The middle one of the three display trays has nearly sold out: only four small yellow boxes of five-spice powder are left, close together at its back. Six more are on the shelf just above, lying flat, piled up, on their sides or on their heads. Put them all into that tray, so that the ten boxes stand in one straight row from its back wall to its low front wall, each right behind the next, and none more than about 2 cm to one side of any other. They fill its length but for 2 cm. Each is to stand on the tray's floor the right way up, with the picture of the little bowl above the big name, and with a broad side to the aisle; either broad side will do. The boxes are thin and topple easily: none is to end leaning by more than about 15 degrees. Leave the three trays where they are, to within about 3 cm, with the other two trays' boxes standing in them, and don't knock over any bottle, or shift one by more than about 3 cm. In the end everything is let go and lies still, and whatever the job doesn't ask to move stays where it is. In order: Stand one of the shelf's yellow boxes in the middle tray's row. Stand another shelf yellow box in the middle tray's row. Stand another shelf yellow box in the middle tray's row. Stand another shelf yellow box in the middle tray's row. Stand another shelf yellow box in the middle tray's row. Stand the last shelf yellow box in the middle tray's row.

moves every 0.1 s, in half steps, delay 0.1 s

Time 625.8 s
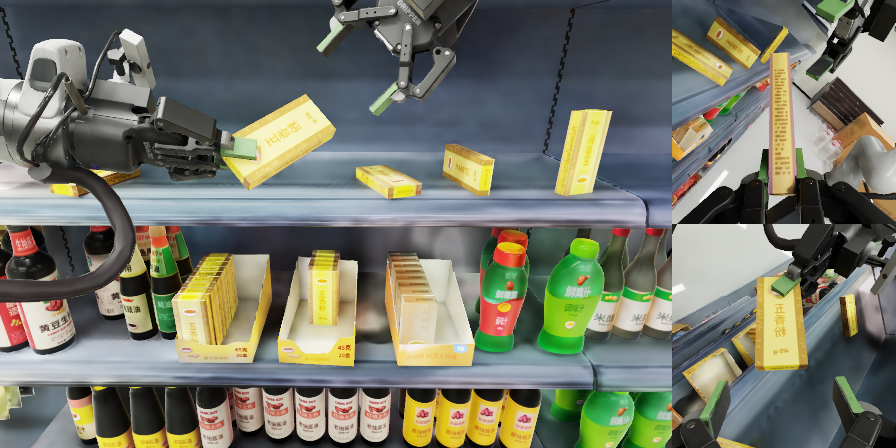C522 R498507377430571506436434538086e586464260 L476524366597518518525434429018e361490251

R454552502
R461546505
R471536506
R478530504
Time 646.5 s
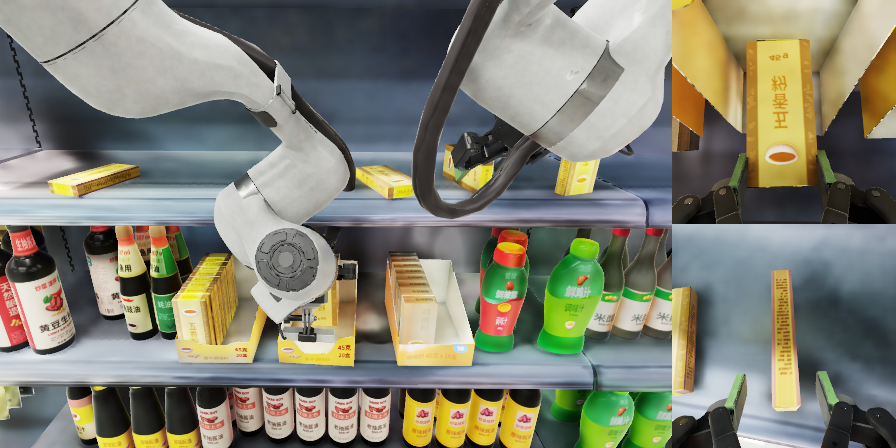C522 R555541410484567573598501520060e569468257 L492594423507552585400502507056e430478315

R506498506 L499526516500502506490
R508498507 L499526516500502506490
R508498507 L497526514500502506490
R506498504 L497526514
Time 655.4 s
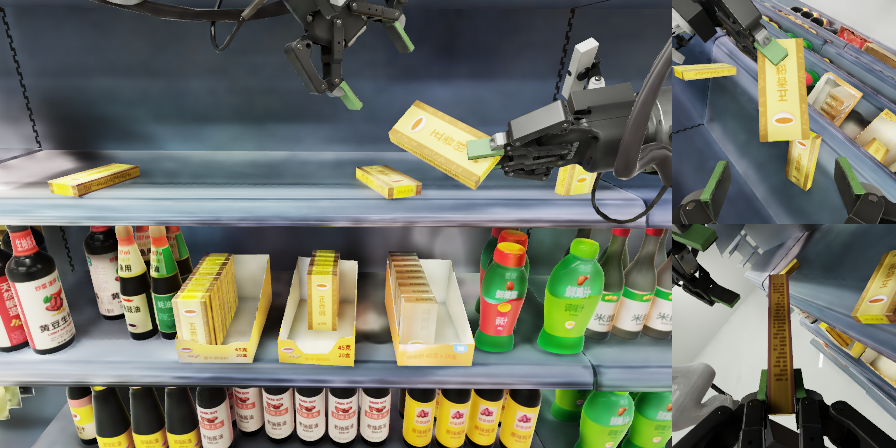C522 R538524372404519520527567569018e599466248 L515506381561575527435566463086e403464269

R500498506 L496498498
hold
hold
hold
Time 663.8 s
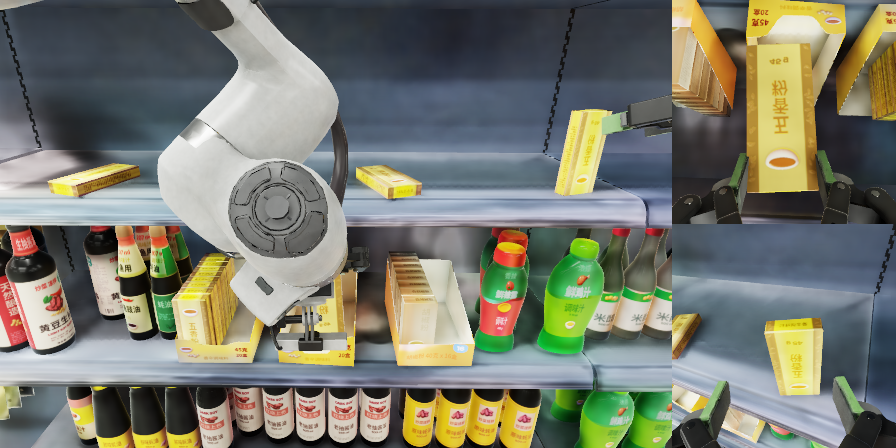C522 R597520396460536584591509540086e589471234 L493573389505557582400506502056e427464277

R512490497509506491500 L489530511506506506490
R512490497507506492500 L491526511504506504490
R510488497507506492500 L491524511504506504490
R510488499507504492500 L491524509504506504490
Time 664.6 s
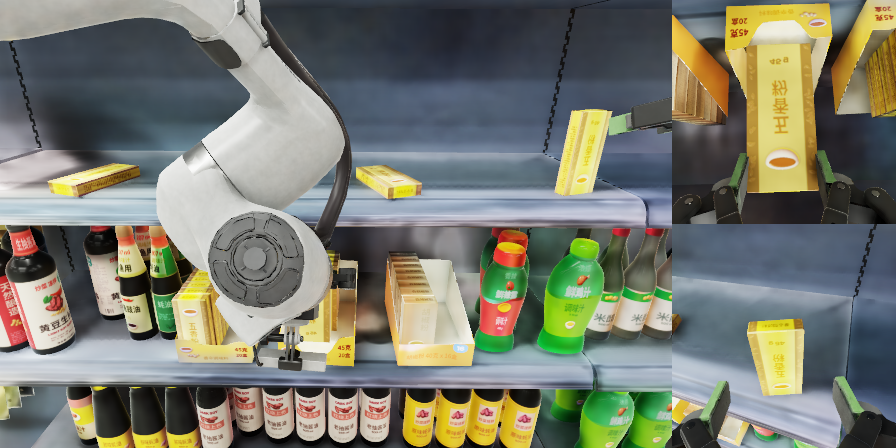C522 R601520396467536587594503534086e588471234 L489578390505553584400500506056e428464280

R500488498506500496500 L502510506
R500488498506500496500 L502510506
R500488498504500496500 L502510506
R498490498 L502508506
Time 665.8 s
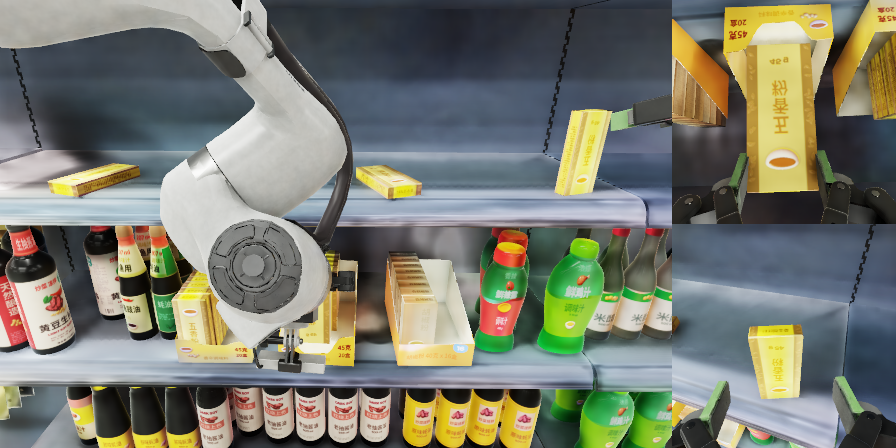C522 R601518396468534588594500534086e587471234 L490580391506553585400500507056e429465282

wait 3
R488508519 L502504528
R479514536500498500500 L503510558504500500490
R476516544 L505514567
R480518555 L506528579
R481518563 L505538587502498500490
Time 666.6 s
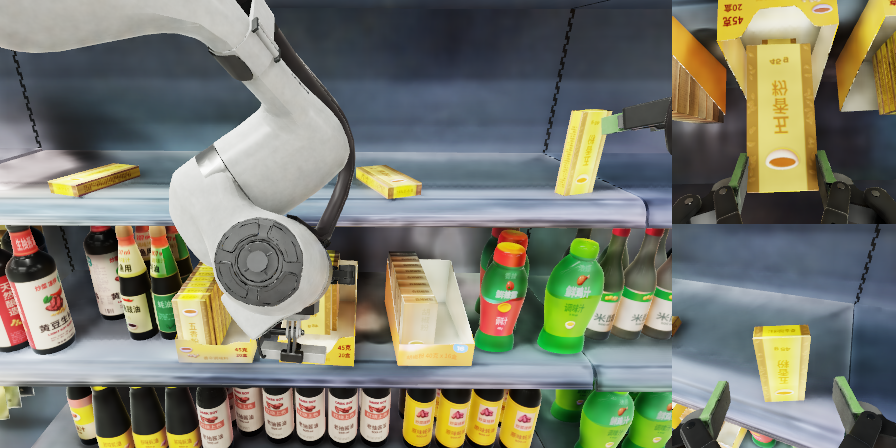C522 R599520398467534588594500535086e587470236 L490580397506551586400500507056e430466286

R483514559 L506536577
R483514559 L506546579
R485512559 L508554579
R488508547 L507544561
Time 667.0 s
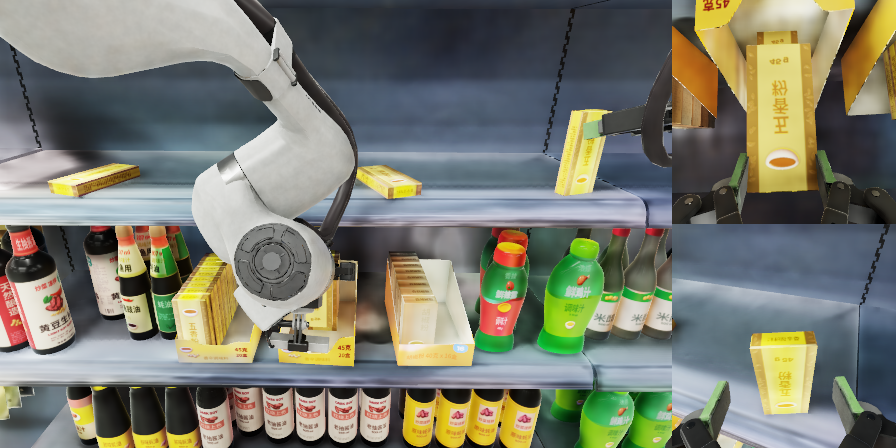C522 R596522404467534588594500535086e588468243 L490584408506550586400500507056e433469296

R491506543 L506550557
R491506539 L504550548
R491502533 L503540540
R492502529 L501540534
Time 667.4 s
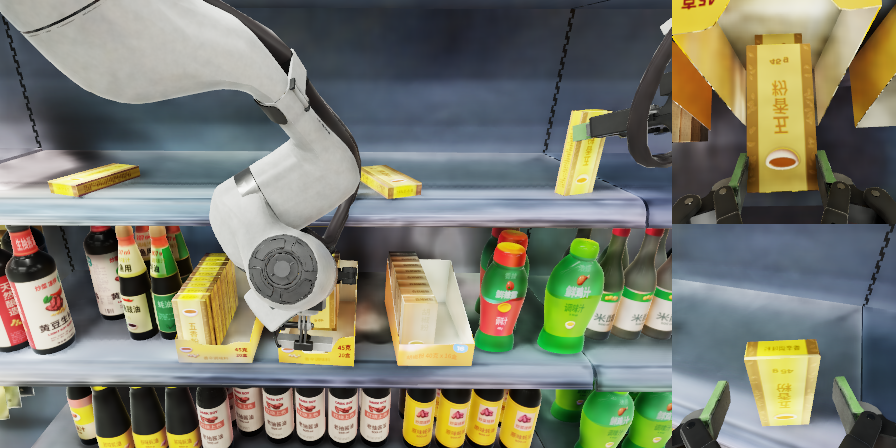C522 R595524408467534588594500535086e589466247 L491591415506550586400500507056e436473305

R494500526 L500536530
R494500524 L500534526
R494500522 L498526520
R494498520 L497522518
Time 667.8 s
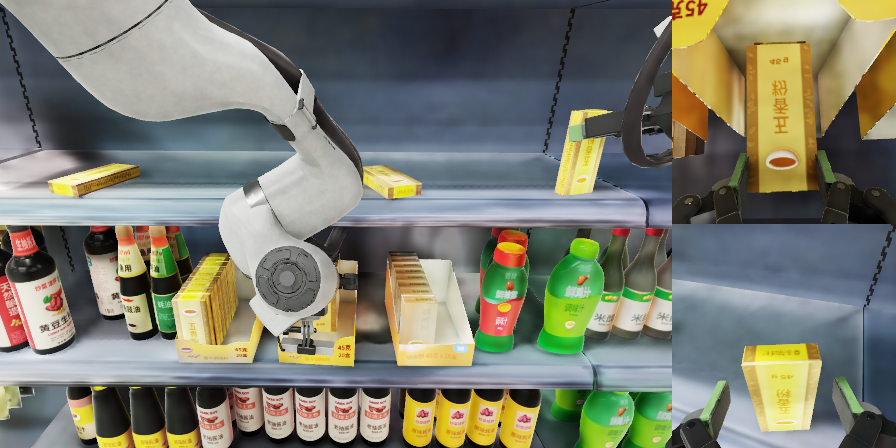C522 R595524409467534588594500535086e589466249 L492596419506551586400500507056e438476310

R495498518 L497520516
R497498516 L495520514
R497498516 L495520512
R497500514 L493520511
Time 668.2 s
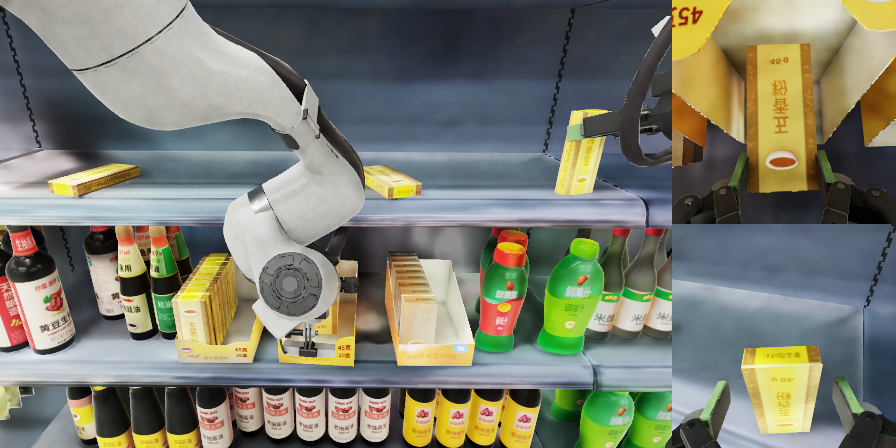C522 R595524410467534588594500535086e589465250 L492598421506551586400500507056e439478313

R499500512 L493520511
R502500506500498500460 L493516510
R502500502500498500460 L493510508
R502498498500498500460 L494506506
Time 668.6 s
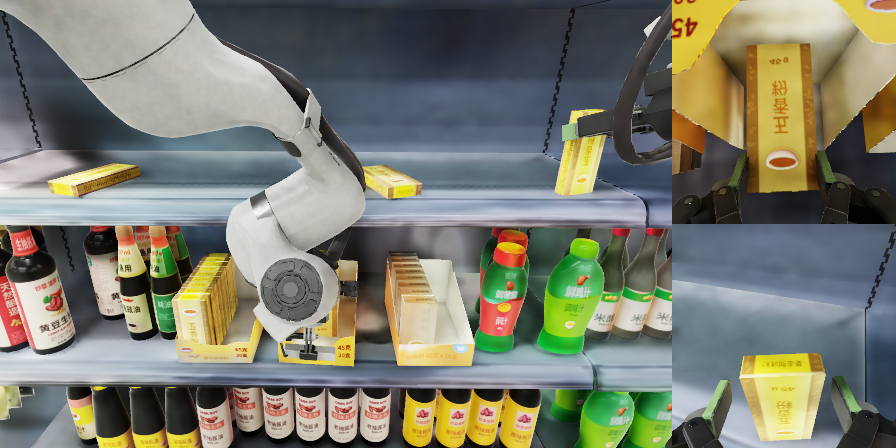C522 R594524412467535588594500535079e589465252 L492601422506551586400500507056e439479314

R500498496500498500469 L494504504
R498498496500498500478 L494502504
R498498496500498500485 L492504503
R498500496500498500486 L494502502
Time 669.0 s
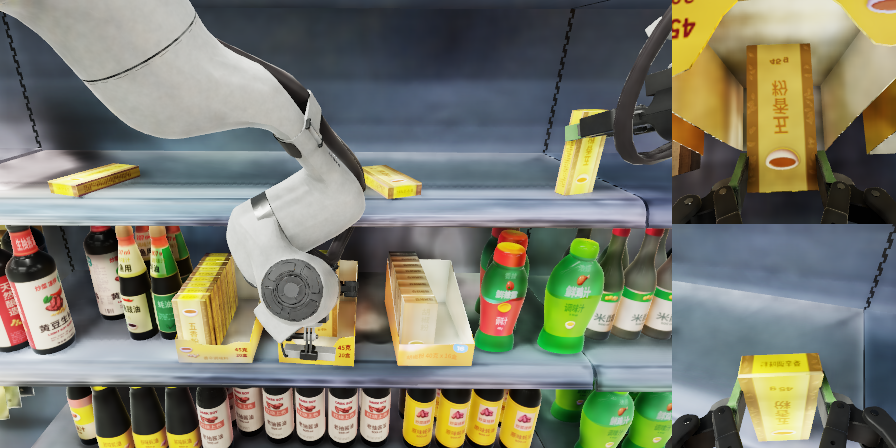C522 R595524412467535588594500535057e590465252 L492601422506551586400500507056e440480315

R498500496500498500486
R498498496
R498498496
R498498496
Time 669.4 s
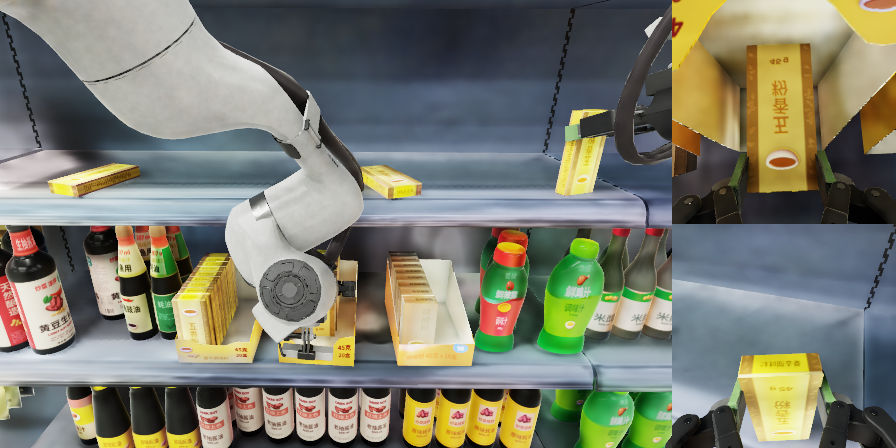C522 R595524412467535588594500535056e590465252 L491601423505551586400500506056e440480315

R498498496
R498500496
R498500496
hold
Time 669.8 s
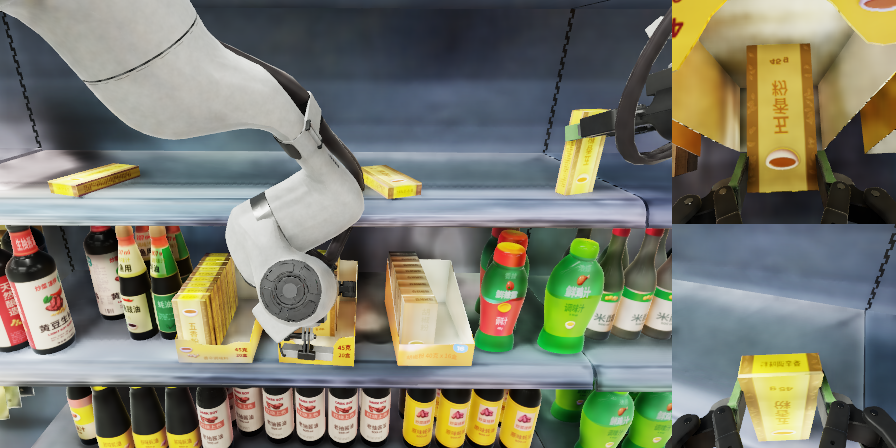C522 R594524412466535588593500536056e590465252 L492601423505550586400500507056e440480315

hold
hold
hold
hold
hold
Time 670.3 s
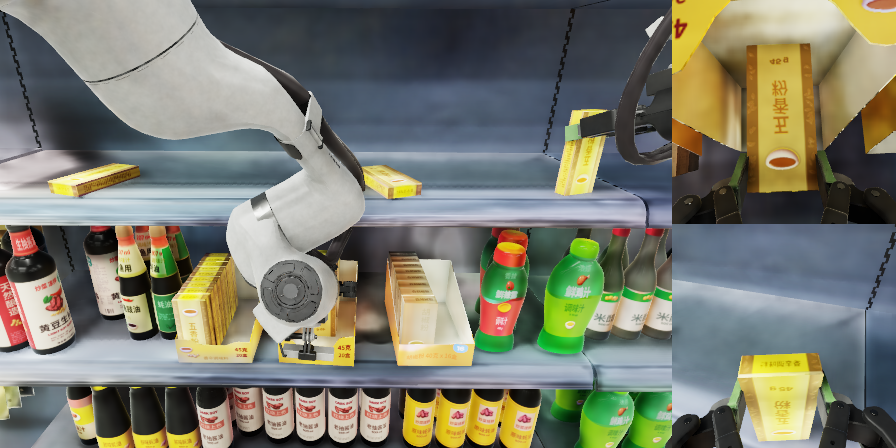C522 R594524411466535588593500536056e590465252 L492601422506550586400500507056e440480315

hold
hold
hold
hold
R505484490 L498502500500500500530
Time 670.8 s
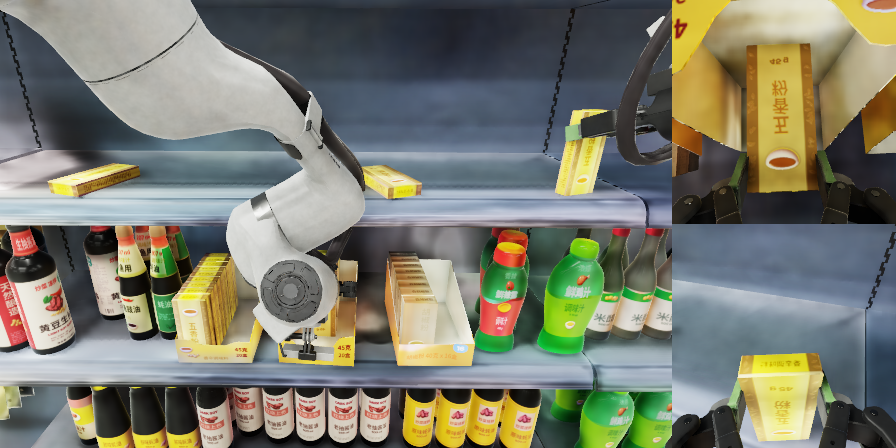C522 R594524411466535588593500536056e590465251 L492601422506550586400500507056e440480315

R510470479 L498502500500500500530
R504460470495504508490 L499498492500500500530
R501456464489506515490 L497492484500500500521
R489466465482510525490 L497476460499496492511
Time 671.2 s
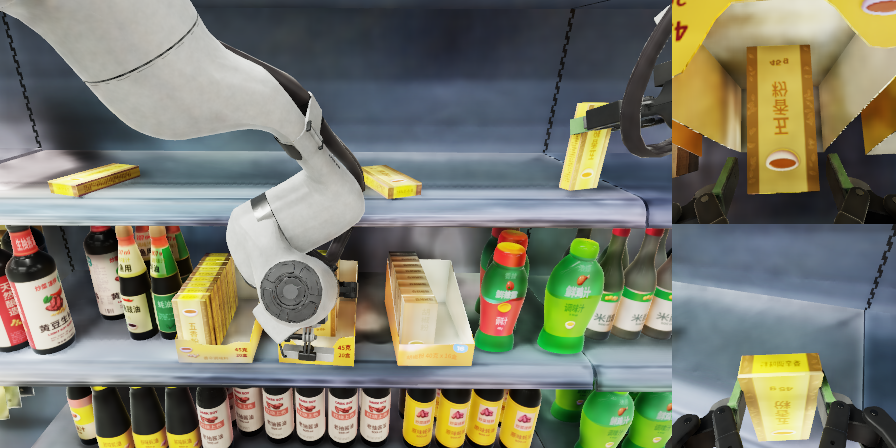C522 R595521409466536587593503536056e589466248 L492601422506551586400500507079e440480314

R481478466476512530490 L495460437499490482500
R474492474475514532490 L495442415498486474500
R468500479473512532490 L490430403498482470500
R469504484478512528490 L487428407500482470500
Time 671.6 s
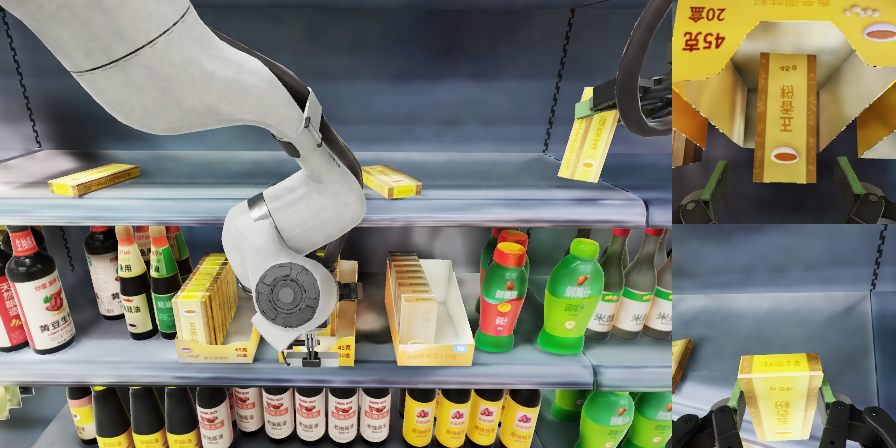C522 R592517405465540585593521529056e588468242 L492600416507551585400509502086e439477310

R469508488478512528490 L489422409498478472500
R469508488478512530490 L491416413496476472500
R473508490480512527490 L496420423494478473500
R471508490478512528490 L502414426492480473500
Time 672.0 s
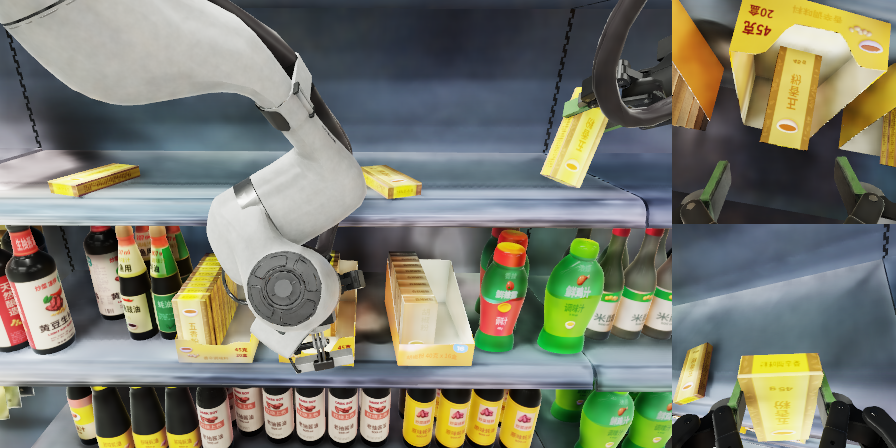C522 R587518402463545581590538521056e587469240 L492591405505552585403523492086e436470299

R469510492478512528490 L506412428490478473500
R471508492480512527490 L505418436490480475500
R468510494478512526490 L511414439490482475500
R464510493478512528490 L513410439490482475500
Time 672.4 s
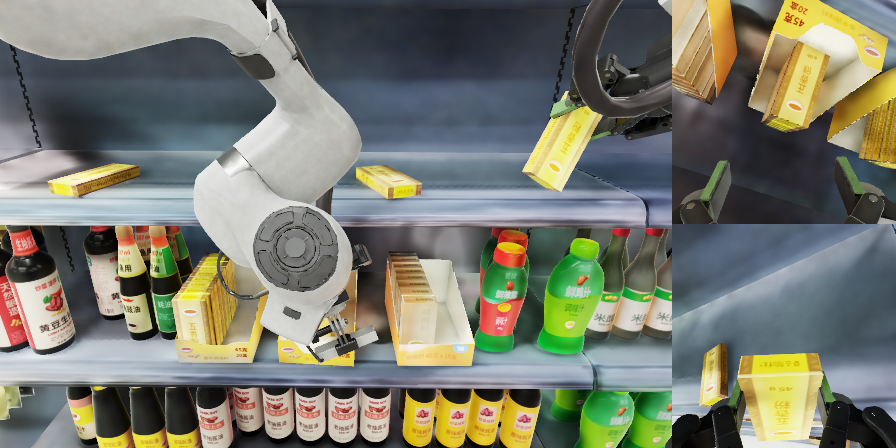C522 R582519401460548578584553511056e586469239 L494580397503555583409537479086e431466288

R468508496480512527490 L512418447490484479500
R464508495478512528490 L516414449490484479500
R462508495476514530490 L518410449490482477500
R466508495480512525490 L516422455490486479500
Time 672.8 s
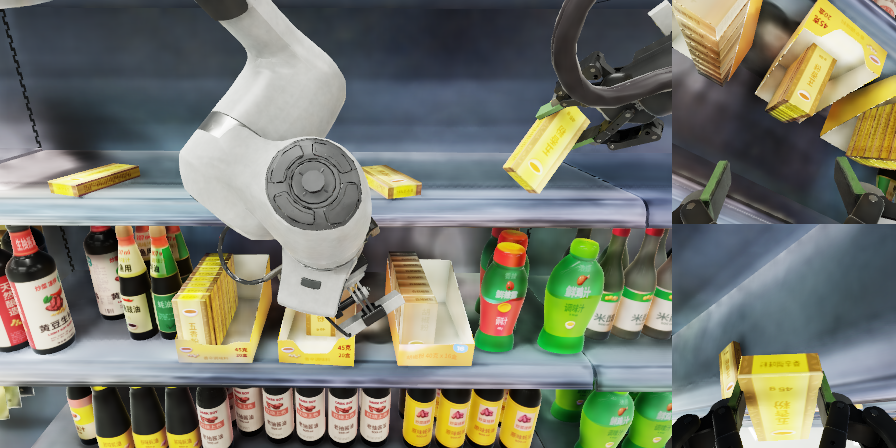C522 R576521399457551575576565499056e585469239 L498569391502560580418547467086e427464278

R462506495478514526490 L517416457490486477500
R458506495476514528490 L517414459490484475500
R466504495480512525490 L515426465492486477500
R462504495478512526490 L517420465492486475500
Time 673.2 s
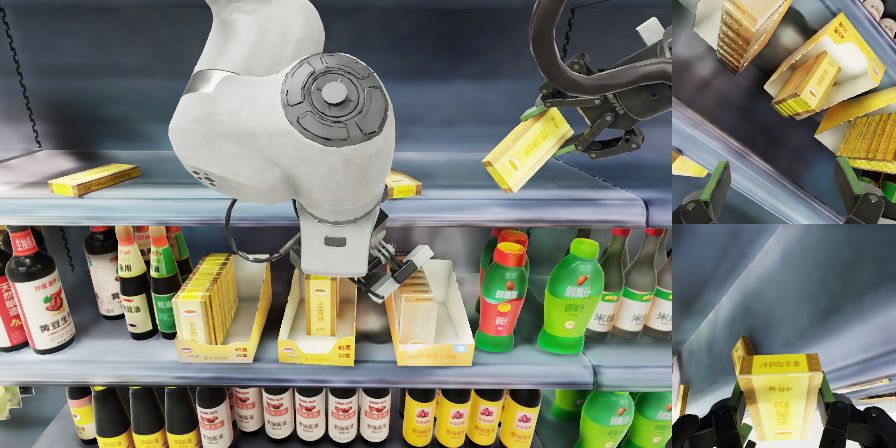C522 R570523398454553571565574487056e584469239 L501558386503564577429555457086e423463270

R458504495476514530490 L519414467492484473500
R464502497480512525490 L514426473492486479500
R460500497478514526490 L516418475494486477500e476504454
R456498497476514528490 L518412477492484475500e477504456
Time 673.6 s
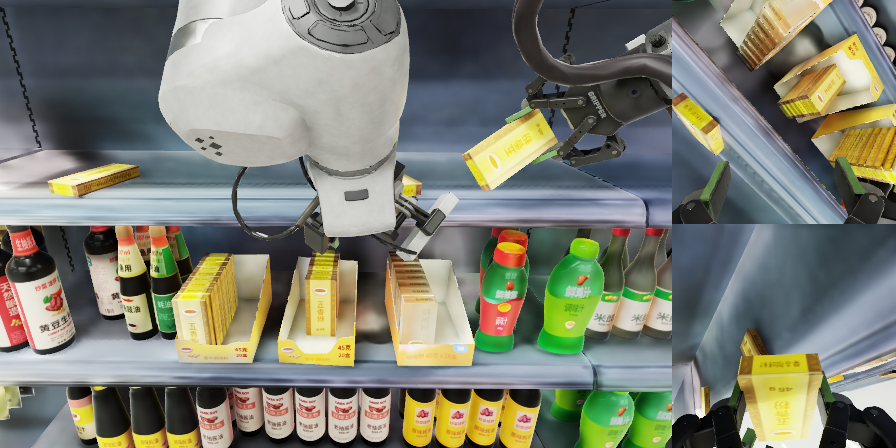C522 R564525396451555568554580474056e583469239 L505548382506566574442563449086e419463264

R462496497478512524490 L516424481494486479500
R456494497478512526490 L518418479494484477500
R452494496476514530490 L522414476494484475500
R460492499480512525490 L520428477494486479500
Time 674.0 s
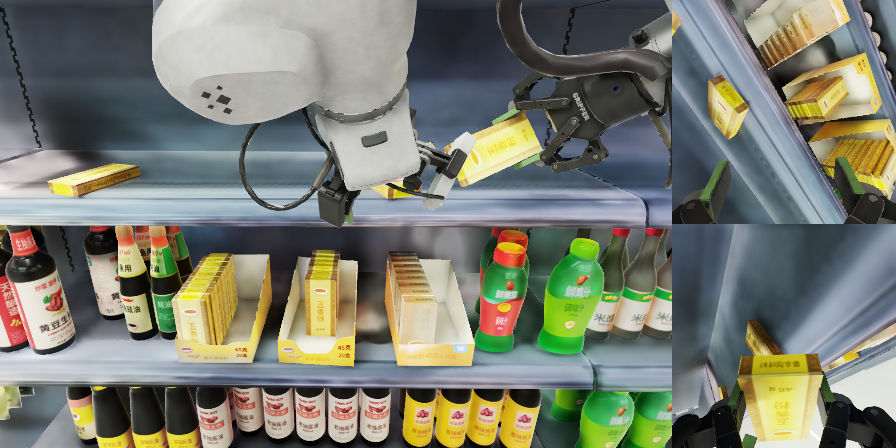C522 R558526394447556564541583461056e582470239 L508537380509568573456568442086e417464260

R454488498478514528490 L522420478494486477500
R446486496474514530490 L524416476492482473500
R452484498478512526490 L520428479494484475500
R450484498478512526490 L522426480492484473500
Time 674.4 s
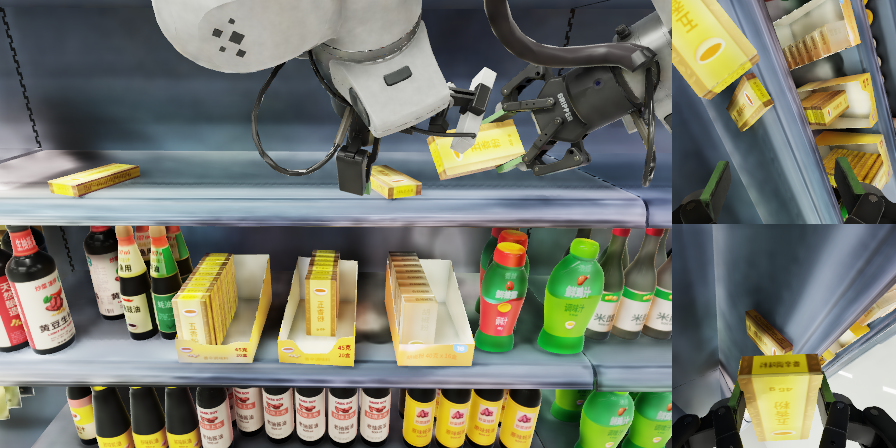C522 R551527392444557560527581448056e582470238 L512527378513569571469571437086e414464257

R452484498480512527490 L520432479492484473500
R452482498480512527490 L520434479492486475500
R462482501486510521490 L513450483493490483500
R462480501488508519490 L511456485493490485500
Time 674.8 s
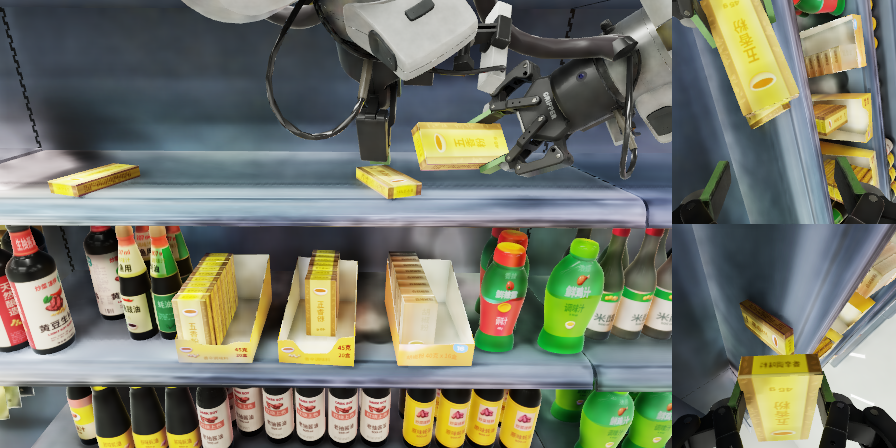C522 R546527390442558557516577438056e581470238 L515518376517569570483572433086e413465256

R464480501490506519490 L511462487493490485500
R464480501490506519490 L511462487495492486500
R466480503491506517490 L511466489495492488500
R468480503493506515490 L507468489495494490500
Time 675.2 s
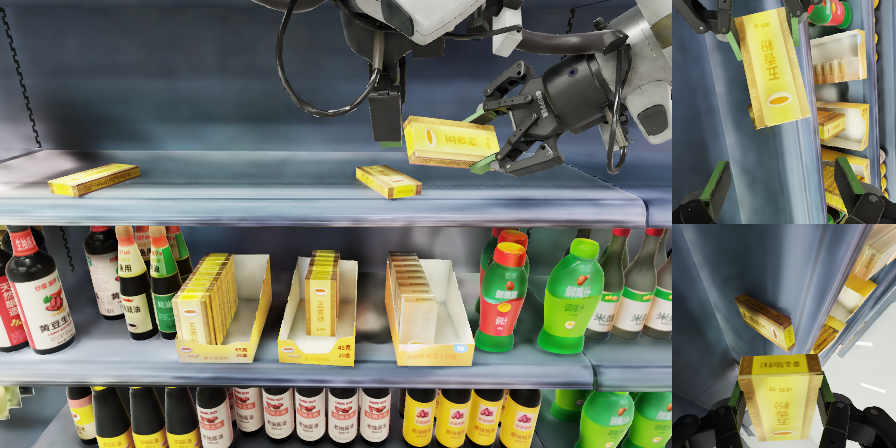C522 R543527389440558555509574433056e581470238 L517513375519569570491572431086e412465255

R470480504495504514490 L507470489495494490500
R470480504495504514490 L507472487495494492500
R472480504495504514490 L507472487495494492500
R473480506495504514490 L505476488496496494500
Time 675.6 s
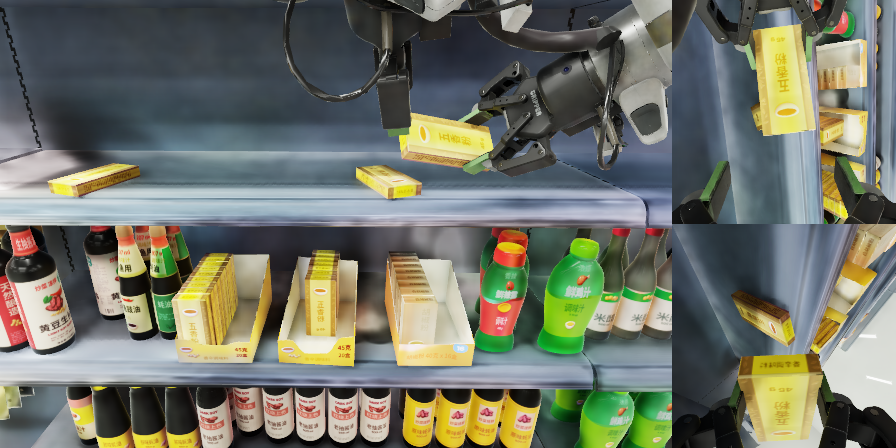C522 R541526388439558554505571430056e581470238 L518510374521569570496572430086e412465255

R477482508497502510490 L503482488496498496500
R479482508499502508490 L501486490
R481482509501502508490 L501490490
R483482509501502508490 L501490490
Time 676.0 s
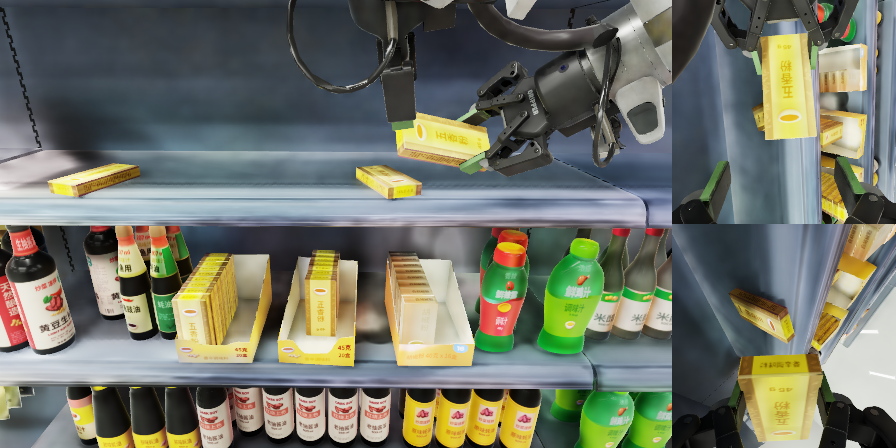C522 R540526388438558554503570428056e581470237 L518509374521569570498571430086e412465255

R483482511501502508490 L501490490
R487486509 L499490492
R491490507 L498492496
R495496508 L498496498
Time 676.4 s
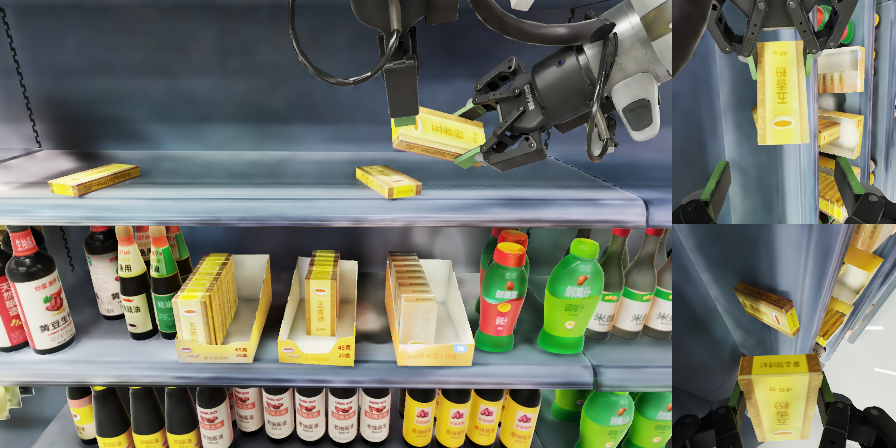C522 R538524388437555554500570429056e581470237 L519507373521569569499571429086e412465255

R498502506
R500504506
R502504504
R502504504
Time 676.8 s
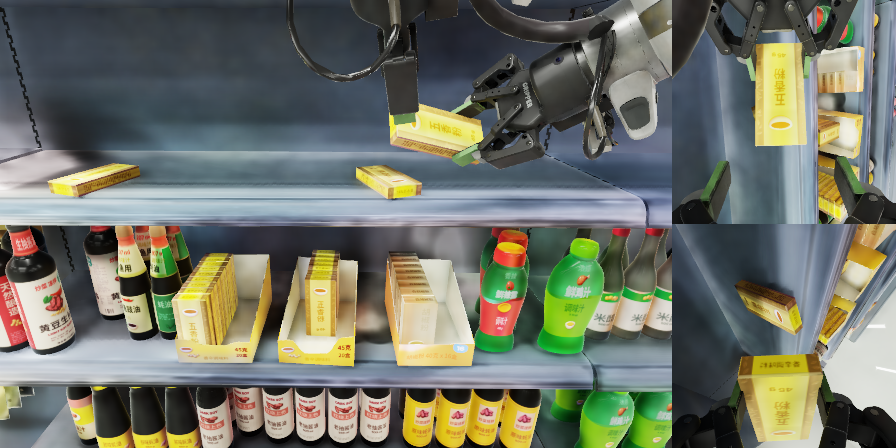C522 R538524389436555554500570429056e581470238 L518507372521569569499570429086e411465255

R502502504
R502500504
hold
hold
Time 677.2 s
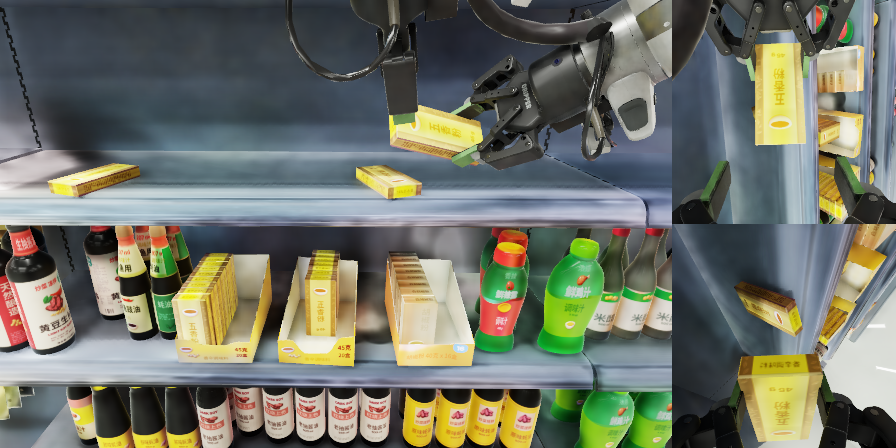C522 R538524389436555554499570428056e581470238 L518507372521569569499571429086e411465255

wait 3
L508518521
L517534539500500502500
L522546554
L525548562
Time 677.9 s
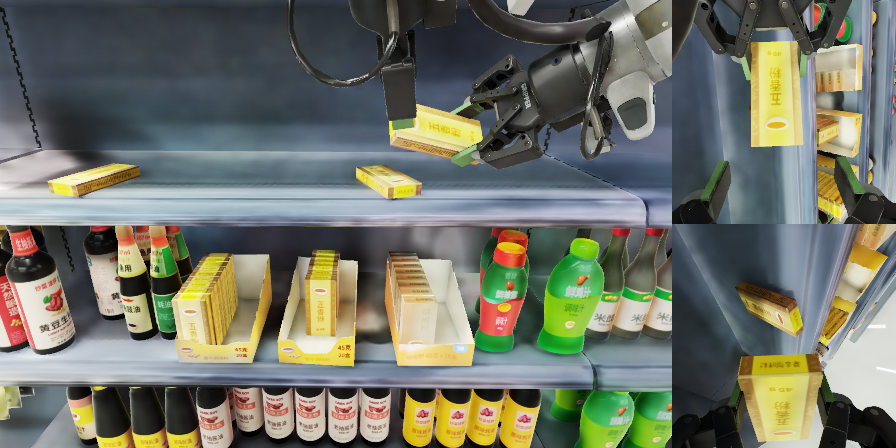C522 R538524389437555554499570429056e581470238 L518510374521571568498569428086e413465256

L525540564
L523530560506500500500
L520520550508498499500
L519514542508498499500
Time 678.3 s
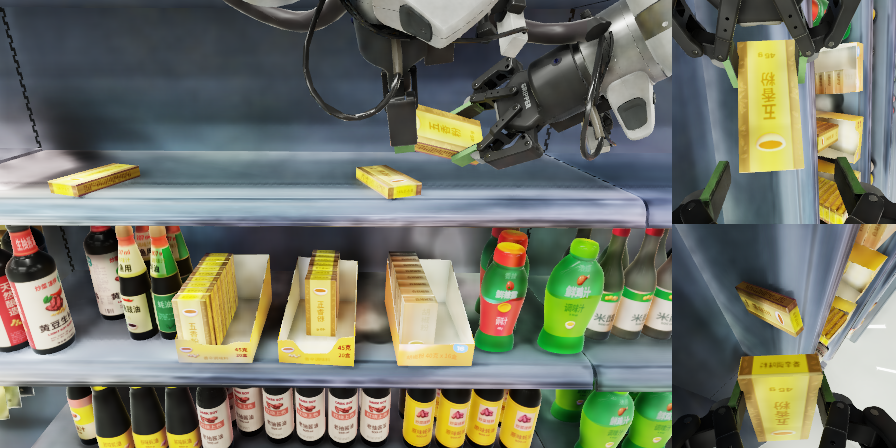C522 R538524389437555554499570429056e581470238 L521517380520572566497568427086e417464262

L515506533508498497500
L514502527506498496500
L510498521506498496500
L509496519506498496500
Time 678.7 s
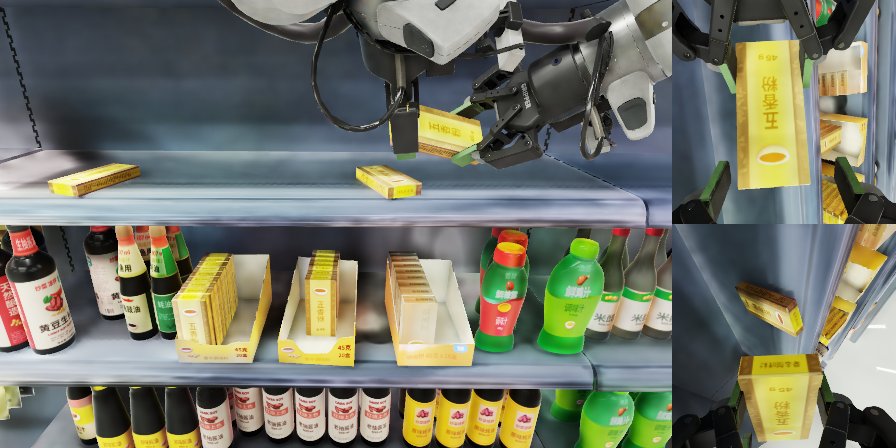C522 R538524389437555554499570429056e581470238 L522519383520572567497568427086e419463264

L509494517508498497460
L509494515508498497460
L509494515506498496460
L509496515506498496470
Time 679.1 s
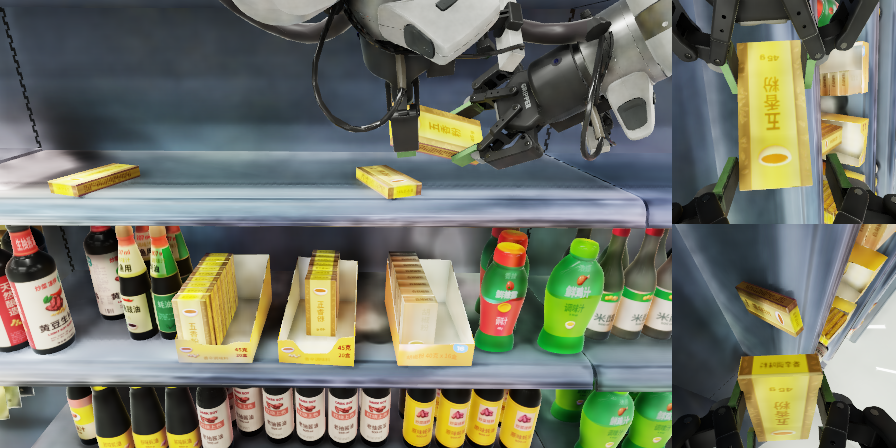C522 R538524389437555554500570429056e581470238 L522519384520571567497569428069e419463265

L507498511504498498480
L508504507504500498486
R498500496 L506504506502500498487
R496500496 L504502504500500498487
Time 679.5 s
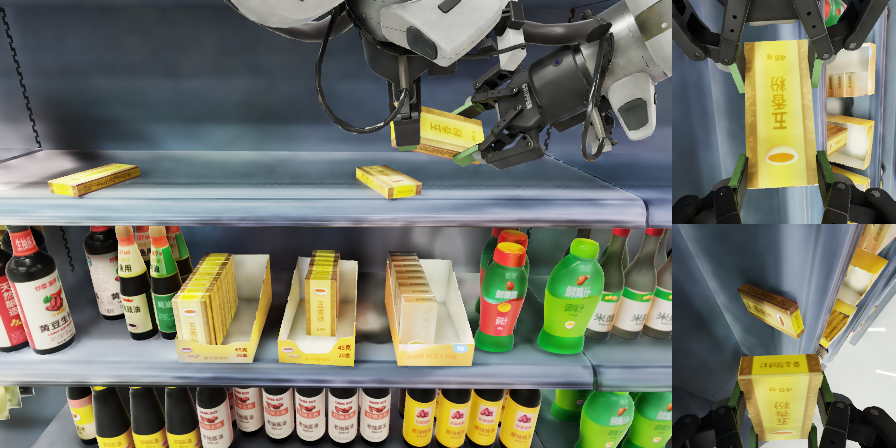C522 R538524390437555555500571430056e581470239 L522518385520570569498571429056e420463265

R494500494 L502502502
R494500494
R492500493
R492500493
R492500493
R492500493
R492500493498498502529
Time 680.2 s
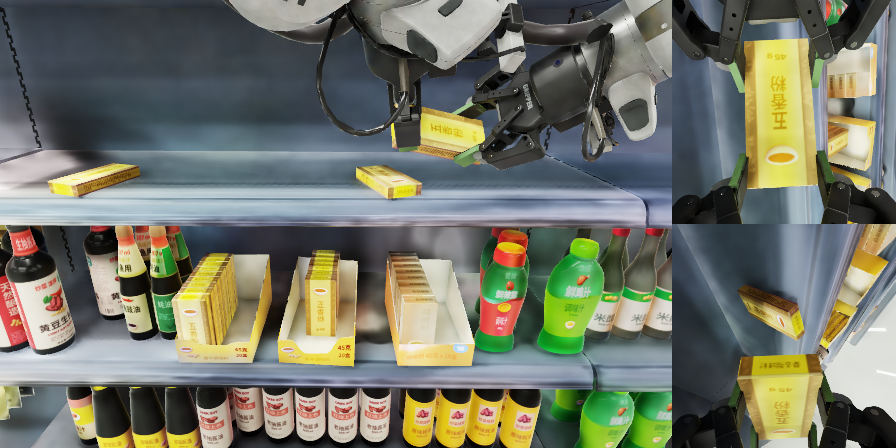C522 R539524390437555555500571429056e581470239 L523519385520570569498571429056e420463265

R492500493498498502529
R492500493498498502529
R500498498500500500521
R508498503502502498512 L496494498
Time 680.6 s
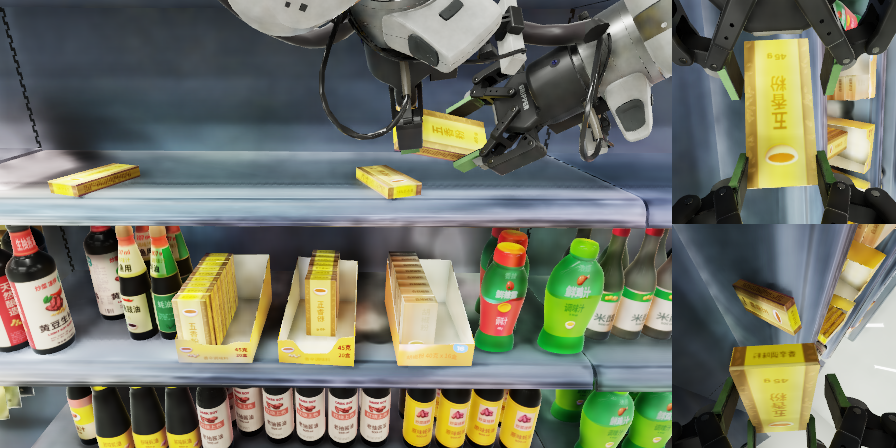C522 R537524389436555554500570428078e581470239 L523520386521570569499570429056e421463266

R508498503 L496492496
R508498503 L496492496
R508500503 L496496496
R510500503 L494498496
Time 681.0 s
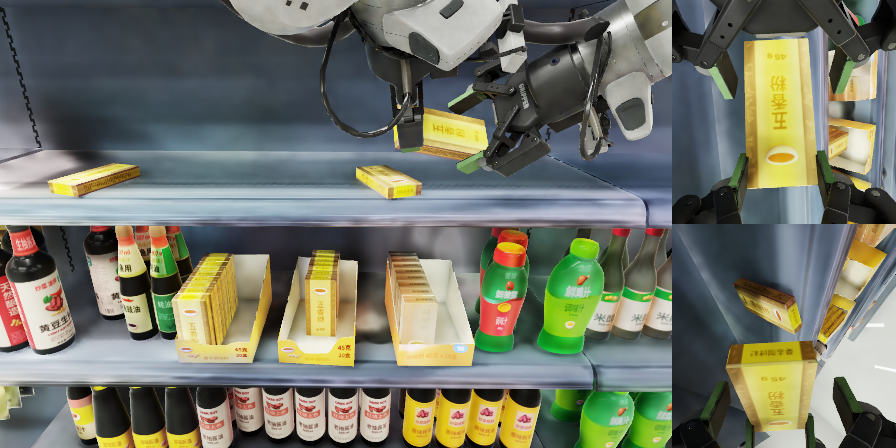C522 R537524389436555554500570429086e581470238 L523519386521569569499571429056e421463266

R510502505 L494498496
R508502505 L494498496
R506504502 L494500496
R504504500 L494500496
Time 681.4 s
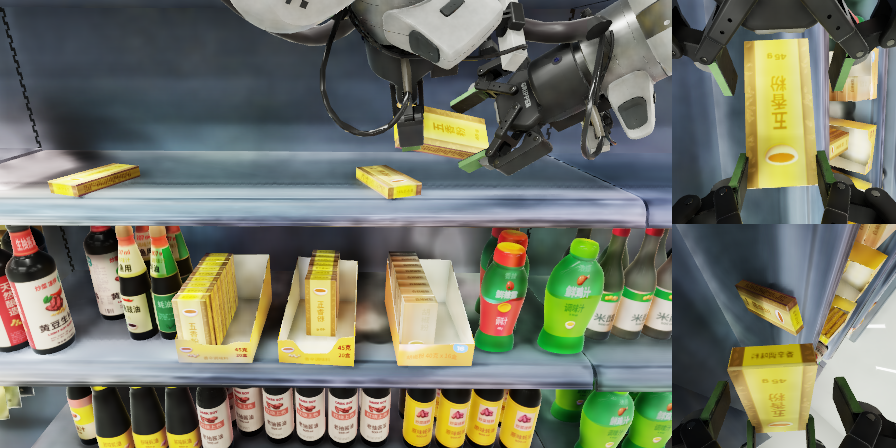C522 R537523389436555554500570429086e581470238 L523519386521569569499571429056e421463266

R508498495 L494502496
R513494489 L496502496
R532476472 L497500492
R548462456 L497496488
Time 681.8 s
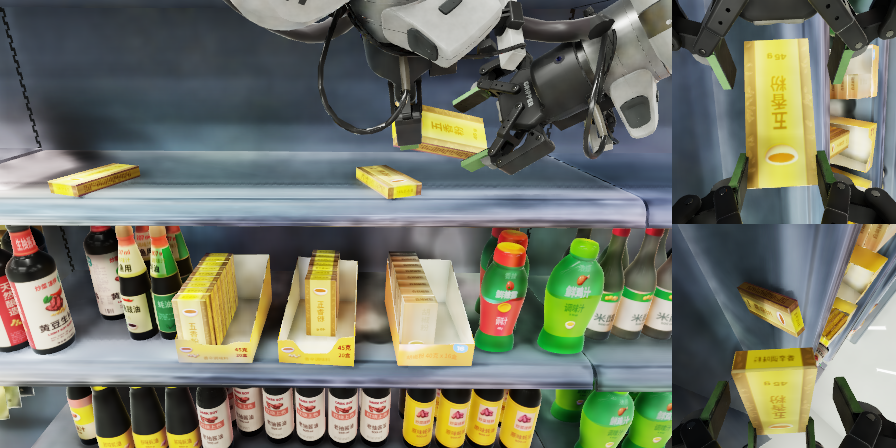C522 R539523389437555555500571429086e581471237 L523518386520569569499571429056e420463265

R542462453 L499496488
R538464451500492494500 L495506488502504504490
R532470450503484486500 L491516487503506508490
R528480456508478477500 L485532489509510515490
